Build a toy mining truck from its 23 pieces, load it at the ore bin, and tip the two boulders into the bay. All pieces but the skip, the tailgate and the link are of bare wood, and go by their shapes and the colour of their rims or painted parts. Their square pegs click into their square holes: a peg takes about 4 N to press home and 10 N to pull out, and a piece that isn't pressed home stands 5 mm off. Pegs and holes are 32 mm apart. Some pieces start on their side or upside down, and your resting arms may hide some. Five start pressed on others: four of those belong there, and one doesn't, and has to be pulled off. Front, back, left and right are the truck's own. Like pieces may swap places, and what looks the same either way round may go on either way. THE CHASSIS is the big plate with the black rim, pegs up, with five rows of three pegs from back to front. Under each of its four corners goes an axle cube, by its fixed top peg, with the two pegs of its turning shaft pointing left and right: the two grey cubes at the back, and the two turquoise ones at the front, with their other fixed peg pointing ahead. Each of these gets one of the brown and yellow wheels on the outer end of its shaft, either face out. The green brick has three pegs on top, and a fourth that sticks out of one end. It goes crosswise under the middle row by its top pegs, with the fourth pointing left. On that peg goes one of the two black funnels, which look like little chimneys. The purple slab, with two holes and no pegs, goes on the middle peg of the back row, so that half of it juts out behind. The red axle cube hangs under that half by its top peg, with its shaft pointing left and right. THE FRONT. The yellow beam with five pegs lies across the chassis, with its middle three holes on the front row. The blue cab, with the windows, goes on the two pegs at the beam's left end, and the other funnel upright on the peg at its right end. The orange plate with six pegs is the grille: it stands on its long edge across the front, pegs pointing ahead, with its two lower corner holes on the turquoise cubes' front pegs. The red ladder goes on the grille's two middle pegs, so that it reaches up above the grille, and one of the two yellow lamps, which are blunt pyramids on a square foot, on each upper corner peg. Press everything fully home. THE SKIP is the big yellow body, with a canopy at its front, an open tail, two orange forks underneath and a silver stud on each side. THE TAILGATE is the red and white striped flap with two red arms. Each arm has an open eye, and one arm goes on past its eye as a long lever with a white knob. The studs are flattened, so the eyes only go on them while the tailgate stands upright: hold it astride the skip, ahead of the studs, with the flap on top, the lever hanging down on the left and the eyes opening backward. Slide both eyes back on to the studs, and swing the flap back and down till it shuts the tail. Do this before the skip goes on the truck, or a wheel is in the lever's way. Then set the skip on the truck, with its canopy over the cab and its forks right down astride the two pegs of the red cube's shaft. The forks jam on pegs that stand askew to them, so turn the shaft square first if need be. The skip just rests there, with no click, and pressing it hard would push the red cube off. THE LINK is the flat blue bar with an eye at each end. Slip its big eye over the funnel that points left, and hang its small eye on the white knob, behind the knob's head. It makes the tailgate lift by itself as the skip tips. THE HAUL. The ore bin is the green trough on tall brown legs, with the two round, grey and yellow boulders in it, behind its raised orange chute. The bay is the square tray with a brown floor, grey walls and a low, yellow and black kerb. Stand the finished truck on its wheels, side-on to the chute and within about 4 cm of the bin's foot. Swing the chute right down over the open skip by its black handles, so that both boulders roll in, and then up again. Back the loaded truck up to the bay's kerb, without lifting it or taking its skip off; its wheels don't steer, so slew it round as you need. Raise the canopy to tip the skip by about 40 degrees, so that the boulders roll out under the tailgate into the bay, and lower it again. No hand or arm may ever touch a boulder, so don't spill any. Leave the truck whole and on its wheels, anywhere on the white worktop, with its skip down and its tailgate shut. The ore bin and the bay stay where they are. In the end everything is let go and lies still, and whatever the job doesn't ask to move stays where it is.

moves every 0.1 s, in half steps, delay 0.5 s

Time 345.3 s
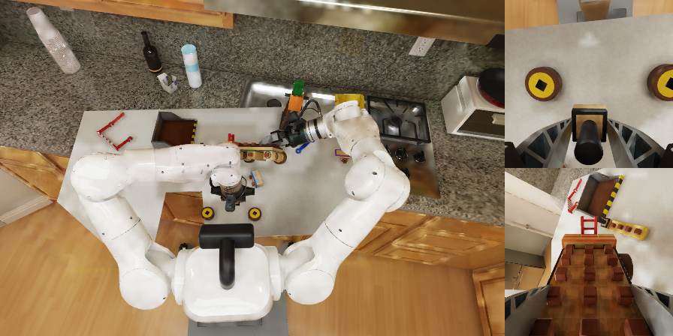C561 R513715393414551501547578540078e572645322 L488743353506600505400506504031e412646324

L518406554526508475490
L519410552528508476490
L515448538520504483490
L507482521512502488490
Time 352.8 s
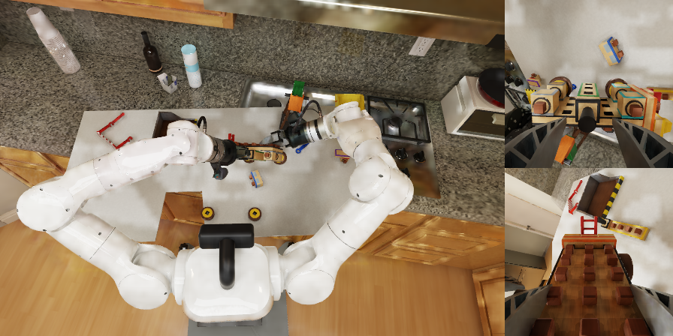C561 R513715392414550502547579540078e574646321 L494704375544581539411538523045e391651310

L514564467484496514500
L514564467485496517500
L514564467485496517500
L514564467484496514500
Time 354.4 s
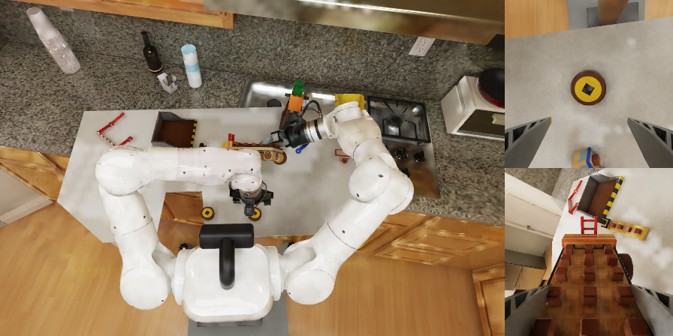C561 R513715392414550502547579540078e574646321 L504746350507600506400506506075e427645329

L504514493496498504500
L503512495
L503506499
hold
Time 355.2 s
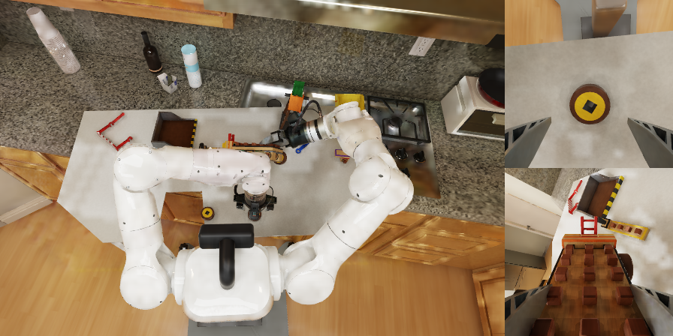C561 R513715392414550502547579540078e574646321 L506752347501600501400501504075e434647332

L496534498
L499528497
L499526497
L497524496
L498518499
L499516497
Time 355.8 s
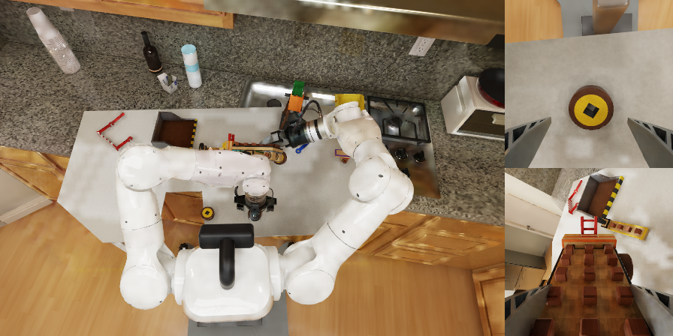C561 R513715392414550502547579540078e574646321 L506756347501600501400501503075e435649333

L500516500
L498514499
L498512499
L501510498
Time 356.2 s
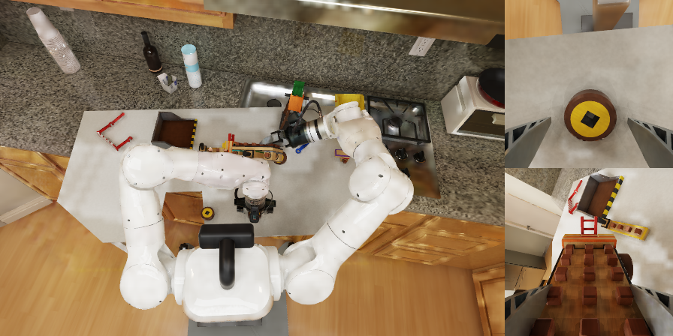C561 R513715392414550502547579540078e574646321 L506761347501600501400501503075e436650335

L499506497
hold
L500502500499500502460
L500502500499500502460
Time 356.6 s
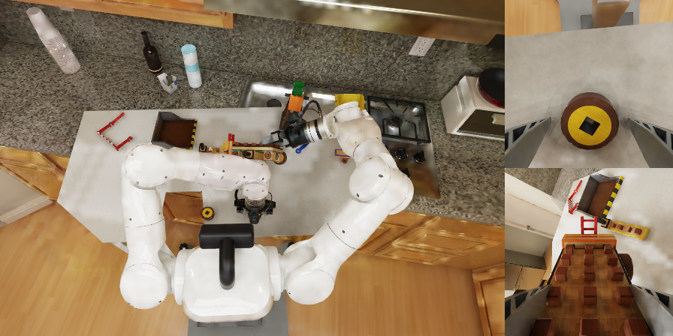C561 R513715392414550502547579540078e574646321 L506764347501600500400501503075e437652336

L500500500500500500460
L498500499500500500460
L500500500500500500460
L500500500500500500460
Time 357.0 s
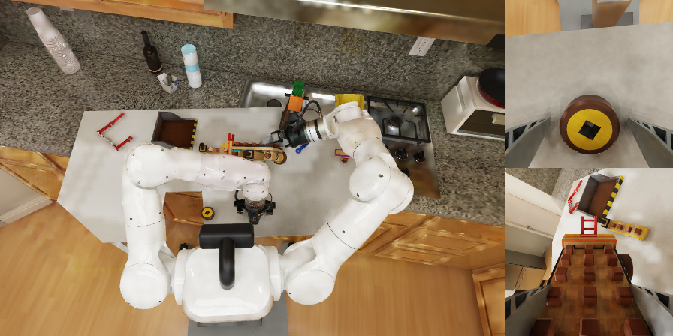C561 R513715392414550502547579540078e574646321 L506765347500600500400500503069e437652336

hold
hold
hold
hold
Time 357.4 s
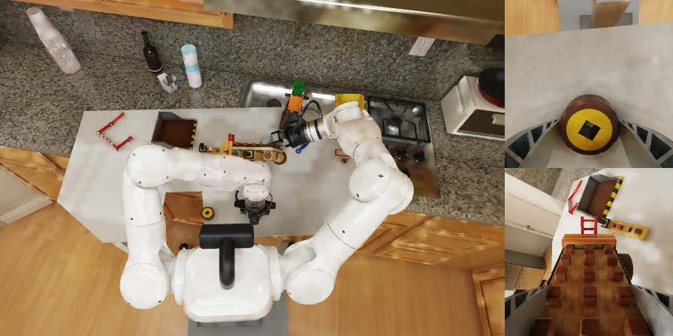C561 R513715392414550502547579540078e574646321 L506765347500600500400500503051e437652336

L492458489
L483416480
L473396473506498492490
L460400464511494487490
L460398478514488485490
L471392499519486480490
L486390524519484476490
L494392535519484476490
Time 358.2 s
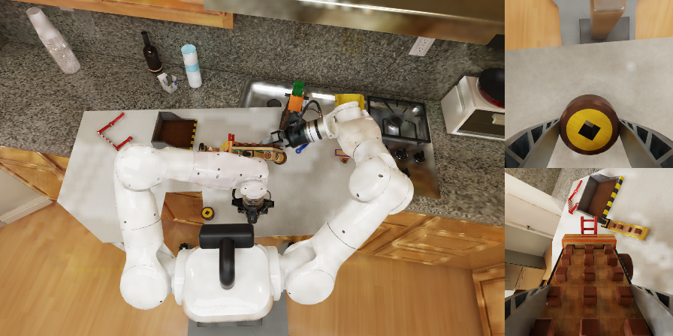C561 R513715392414550502547579540078e574646321 L504757345500600499400500503051e434649333

L501394547517484475490
L506392552518484473490
L510396561517482470490
L515400565515482470490
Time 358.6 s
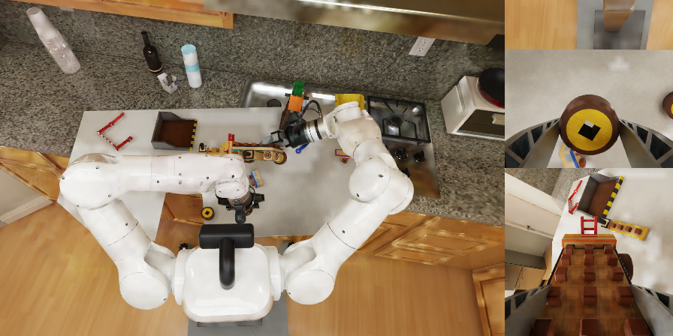C561 R513715392414550502547579540078e574646321 L497733342513599511401514493051e412641318

L527416580515484470490
L538428590514484471490
L533468570507490481490
L524498545503496490490
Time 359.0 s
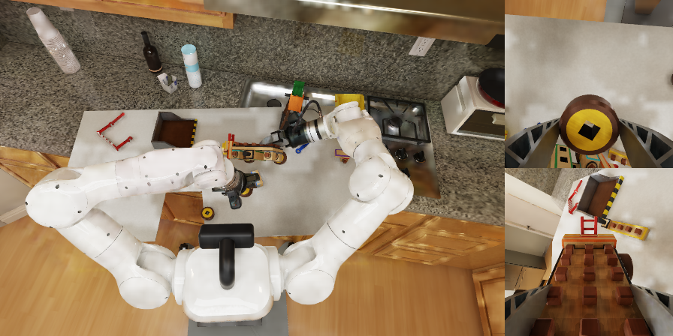C561 R513715392414550502547579540078e574646321 L497712352529593525407533485051e401642309

L519510529
L515506523501498498490
L513504520501498498490
L510504516501498498490
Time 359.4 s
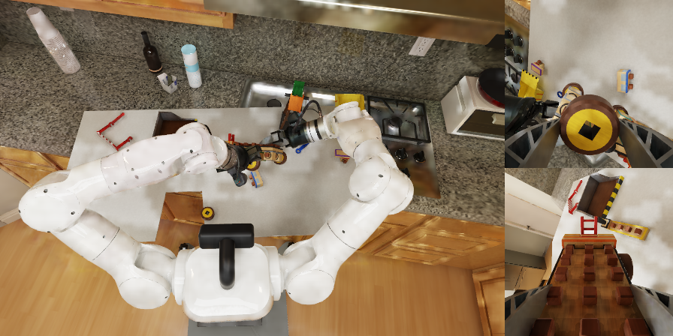C561 R513715392414550502547579540078e574646321 L503696367543582537418553479051e398643308

L509504513
L509504513499498497490
L509504513
L508504515501498498490
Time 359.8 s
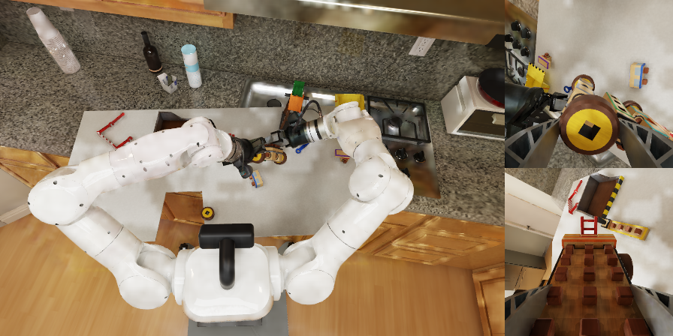C561 R513715392414550502547579540078e574646321 L506697373545580539420555479051e401643312

L505502509
hold
hold
hold
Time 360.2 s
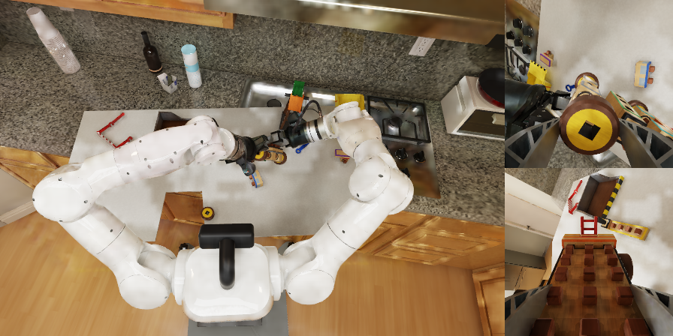C561 R513715392414550502547579540078e574646321 L508698376546580539421557478051e402643313

hold
L506506501
L510510498
L511512496
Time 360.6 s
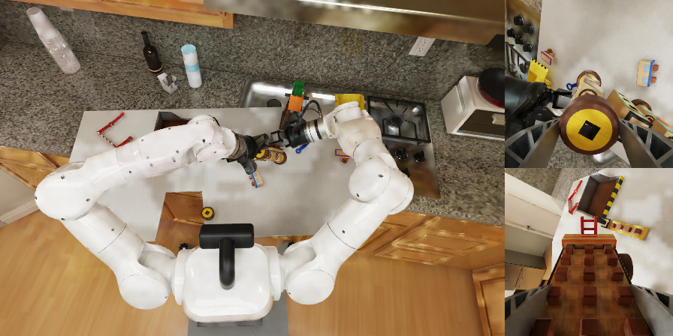C561 R513715392414550502547579540078e574646321 L509698377546579540421557478051e403643314

L511512496
L511514496501500498490
L510514498
L505510498
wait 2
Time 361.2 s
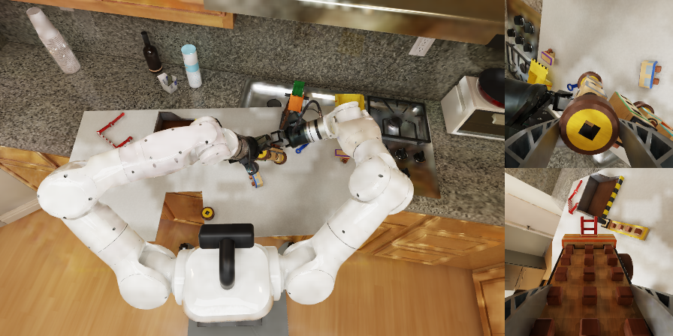C561 R513715392414550502547579540078e574646321 L511700377546579540421557478051e404643315

hold
L501502498
L502502496497500501490
hold
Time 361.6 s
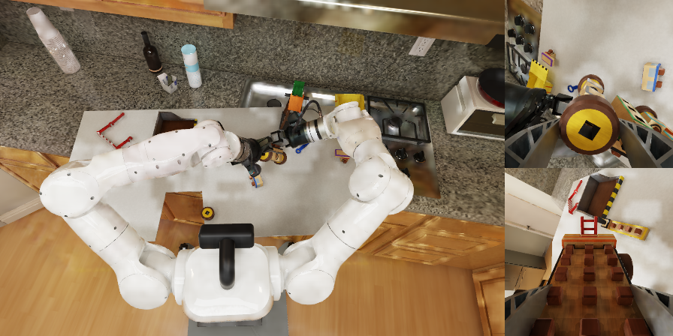C561 R513715392414550502547579540078e574646321 L512701377547578540422558478051e405643315

hold
hold
hold
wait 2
L502500501
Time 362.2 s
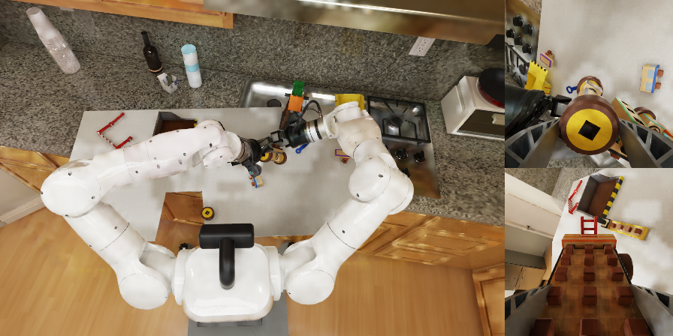C561 R513715392414550502547579540078e574646321 L512702377546579540422558477051e405643316

L502502501
hold
L501502498
hold
L503502499
L502502501
L499502502
L499502502
L498504499
L500504500
L500504500
L502504505
L505506509
L504504506
R497496501 L500504504
R496496500 L499504502
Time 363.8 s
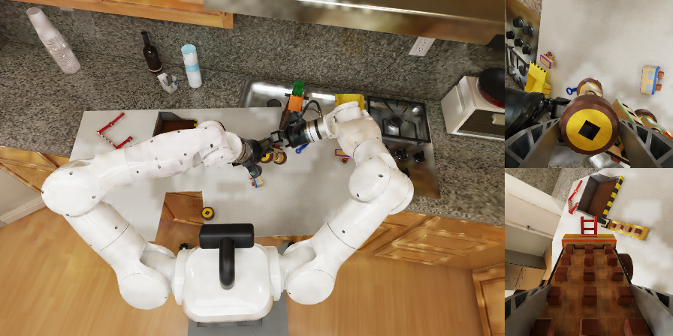C561 R513715392414550502547579540078e574646321 L513703376547579539422558477051e405643316

R496496498 L499504502
R496496498 L499504502
R498496499 L499504502
R498496499 L499504502
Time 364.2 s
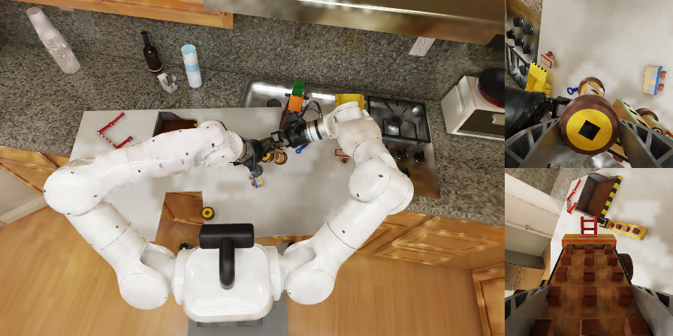C561 R514716393414551502548578540078e574646321 L514703377547579540422558477051e406643317

R498498499 L499504502
R498498499 L499504502
R498498499 L499504502
R498498499 L499504502
L499504502
R498498499 L499504502
R498498499 L492496498
R498496499 L487490494
L490492497
L498498499
R504506502
R504504502 L501500498
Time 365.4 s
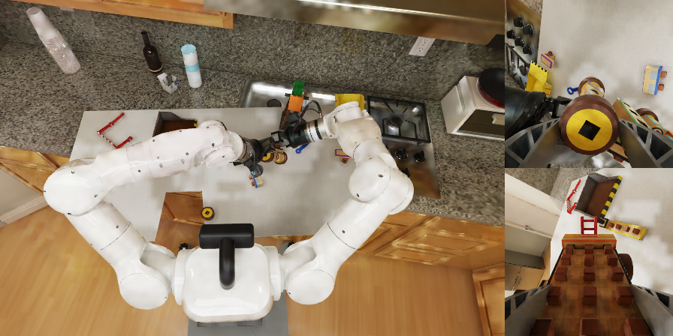C561 R514715393414551502547578540078e574646321 L514703377547579539422558477051e406643317

R502504501
L501502498
hold
L502500501
L501500503
hold
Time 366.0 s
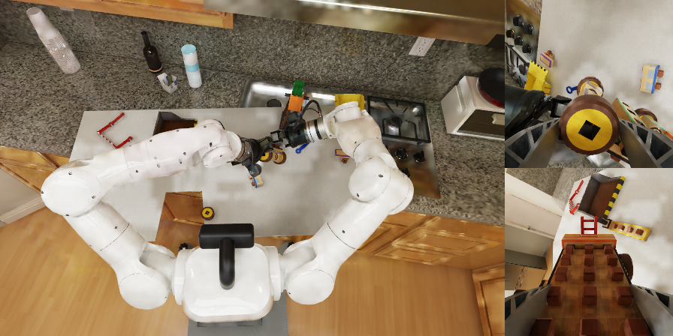C561 R513715392413550502546579540078e574646321 L512702377546579539422558477051e405643316

L499502502
L497502501
L498502499
L501502498
L504504502
L505506507
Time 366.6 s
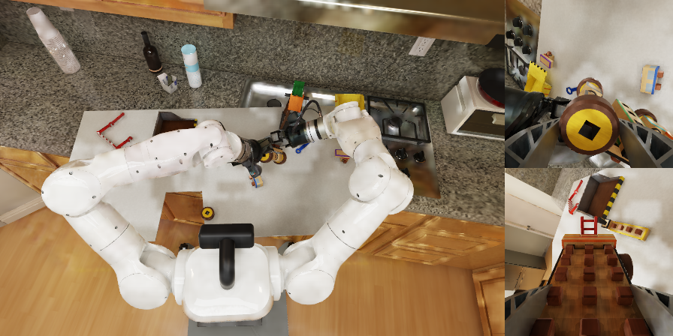C561 R513715392414550502547579540078e574646321 L513702377547579539421558477051e405643316

L504506504
L503504504
R498496499 L501504503
R498496499 L499504502
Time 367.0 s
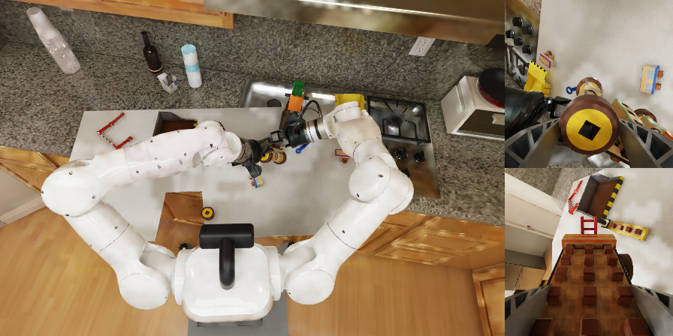C561 R513715392414550502547579540078e574646321 L513703377547579540422558477051e405643316

R498496499 L499504502
R498496499 L499504502
R498496499 L499504502
L499504502
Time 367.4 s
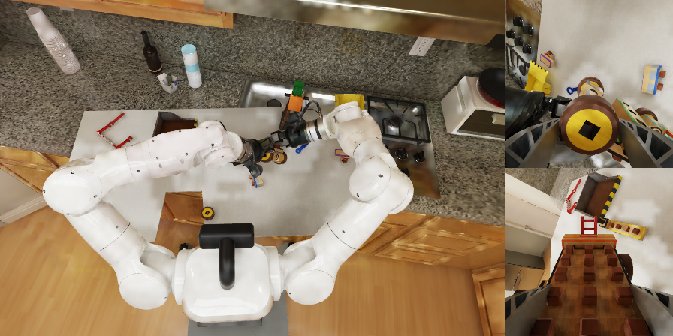C561 R514715393414551502548578540078e574646321 L513703377547579540422558477051e406643316

L499504502
L499504502
L499504502
L499506502
L499506502
L495498497
L490490493
L487482491
R501504503 L487480489
R504506502 L495486493
R504506502 L500494496
R502504501
R502504501
hold
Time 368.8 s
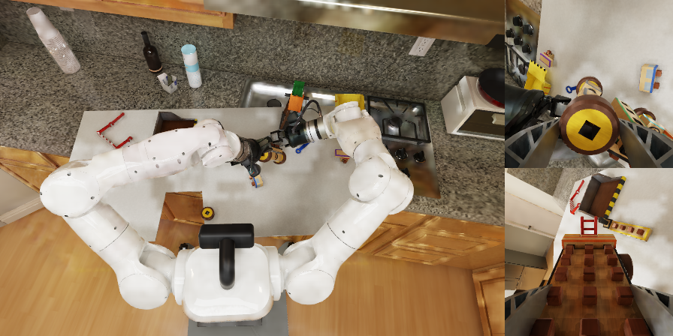C561 R513714392413550502546579540078e574646321 L511701376546579540422557477051e405643315

hold
L495496506502502501490
L492494512
L491494518
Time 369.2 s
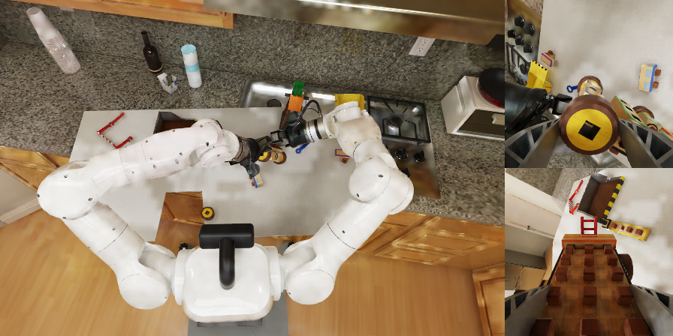C561 R513715392413550502547579540078e574646321 L511700376546579540422558477051e404643315

L491494518
L490496515
L490496515
L493498514
L496498509
L497500505
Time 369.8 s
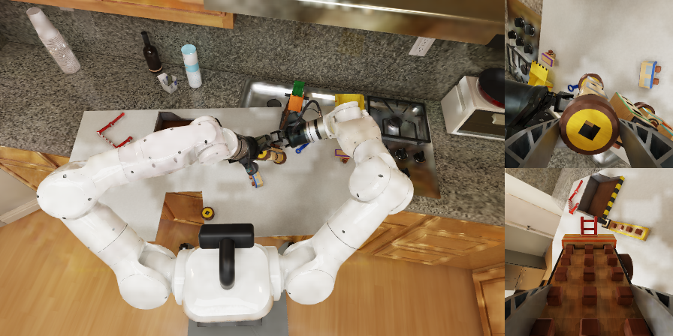C561 R513715392414550502547579540078e574646321 L510699377547579540421557479051e404643314

L498502504
L498502504
L498502504
L498502504
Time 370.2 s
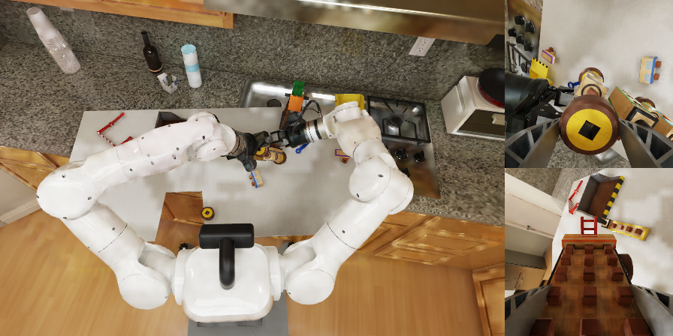C561 R513715392414550502547579540078e574646321 L509698379547579540421557479051e403643315

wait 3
L504506496
L509510491
L511512487502498501490
L511512487
L511512487
L512508490
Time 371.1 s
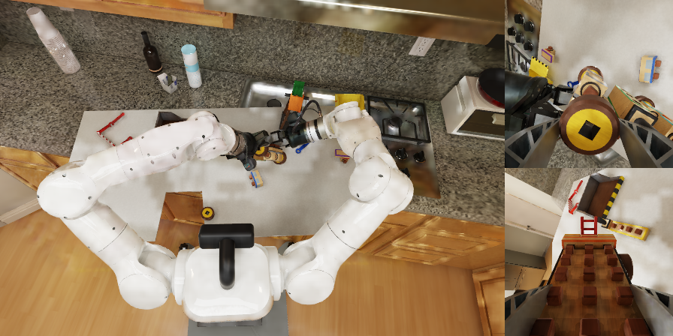C561 R513715392414550502547579540078e574646321 L509698380547579540421558478051e403643315

L512508488
L509506491
L504504496
L502500496
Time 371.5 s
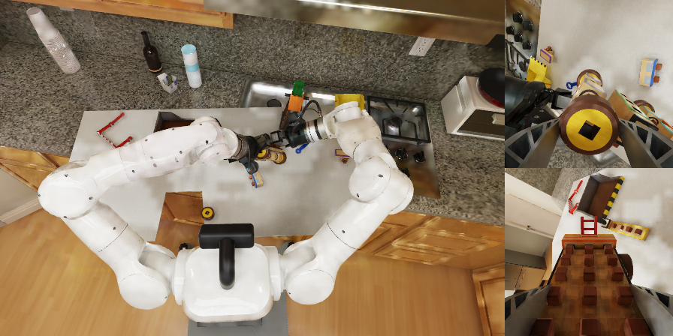C561 R513715392414550502547579540078e574646321 L510700378546579541421558477051e404643315

hold
hold
hold
L504500497
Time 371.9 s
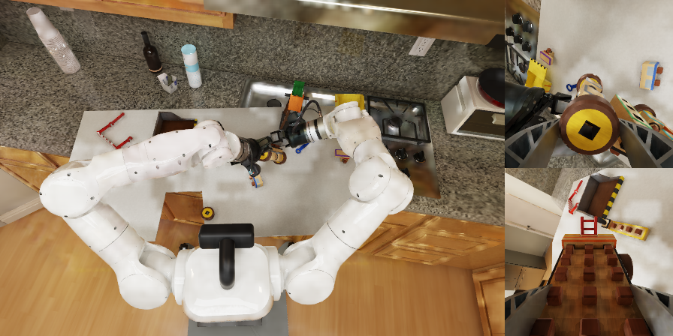C561 R513715392414550502547579540078e574646321 L511701377546579541421558477051e405643315

L504498496498500499490
L504498497
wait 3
L499502502
L501504503
L501504503
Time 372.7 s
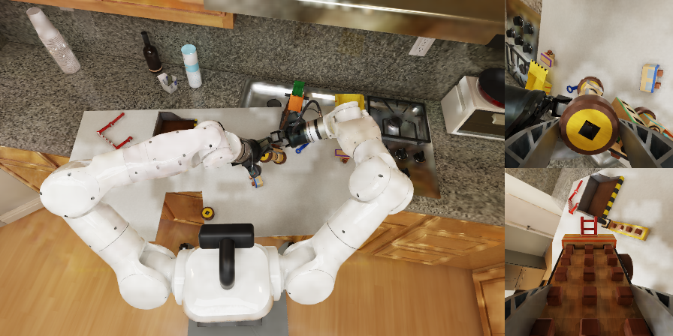C561 R513715392414550502547579540078e574646321 L512702377546579540422558477051e405643315

L501504503
hold
L499504502
L500504500
L502502501
L501502503
hold
L499502502
L498502499
L498504499
L501502498
L503504504
L507504508
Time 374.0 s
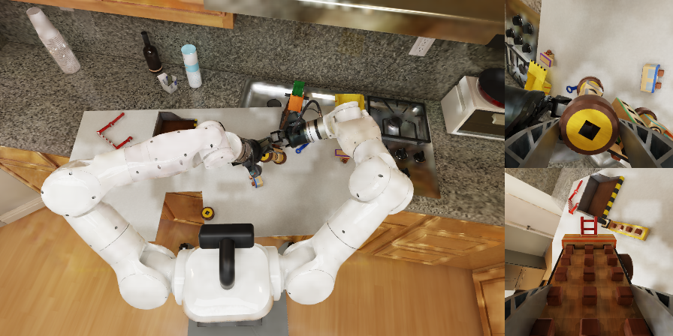C561 R513715392414550502547579540078e574646321 L512702377546579540421558477051e405643316

L506504505
R496496498 L501502503
R496494498
R496496498
R496496498
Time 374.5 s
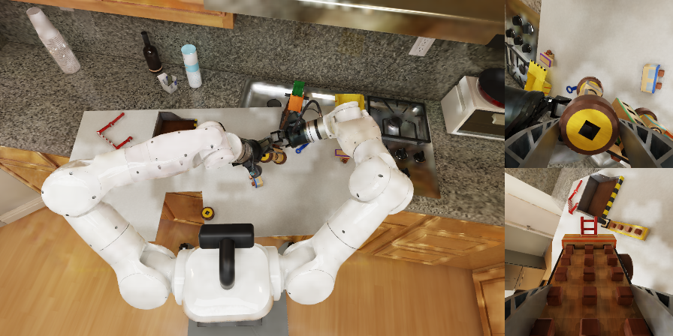C561 R513715393414551502547579540078e574646321 L513703377546579540421558477051e405643316

R496496498
R498496499
R498496499
R498496499
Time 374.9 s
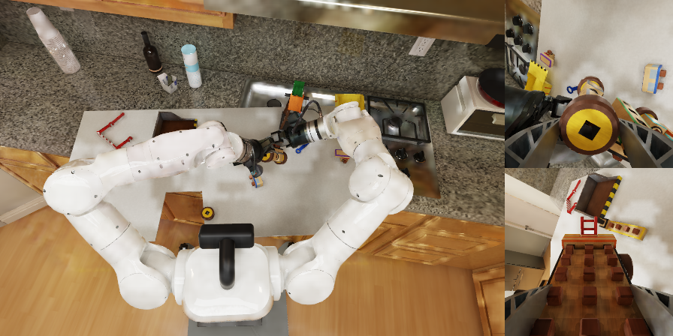C561 R514716393414551502548578540078e574646321 L513703377546579540422558477051e406643316

R498496499
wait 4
L494494499
L489488495
L491490496
L499496497
R504506502
R504506502
R504506502 L501502498
R502504501
R502504501 L501502498
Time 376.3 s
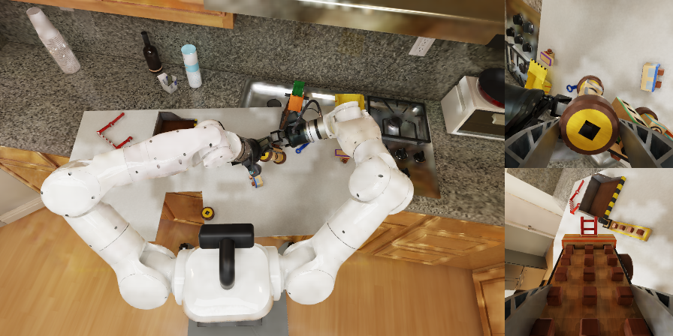C561 R513714392413550502546579540078e574646321 L512702377546579540422558477051e405643316

L503500499
hold
L501500503
L499502502
L498502499
L500502500
L500502500
L503504504
L505506507
L504506504
L501502503
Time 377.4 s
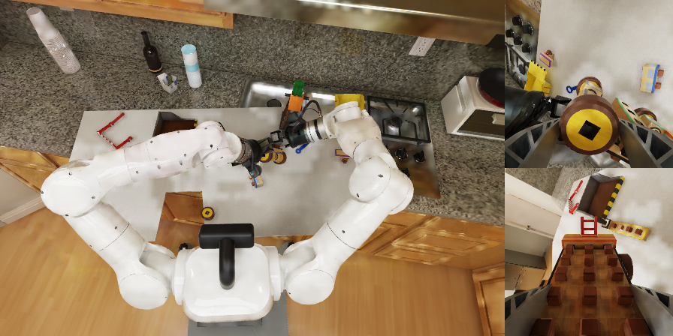C561 R513715392414550502547579540078e574646321 L512702377546579540421558477051e405643316

hold
hold
L496492498
L492484494
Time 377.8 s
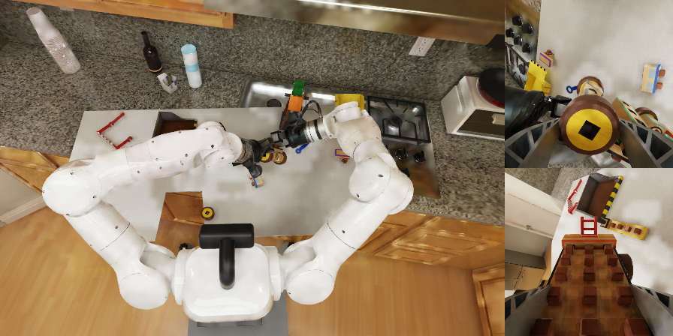C561 R513715392414551502547579540078e574646321 L513703377546579540421558477051e406643316

L489480490
L489478490
L492486494
L497492496
hold
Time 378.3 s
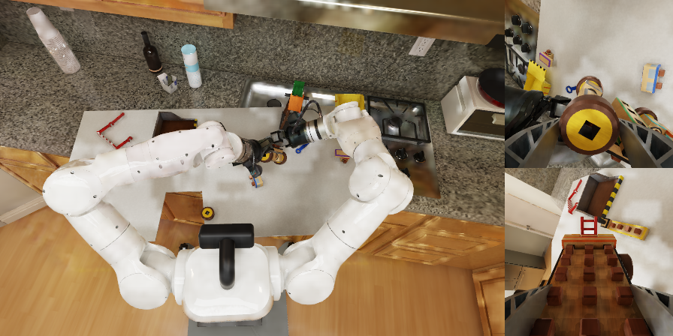C561 R513715392414551502547579540078e574646321 L513703377546579540421557477051e406643316

hold
hold
hold
L497496505
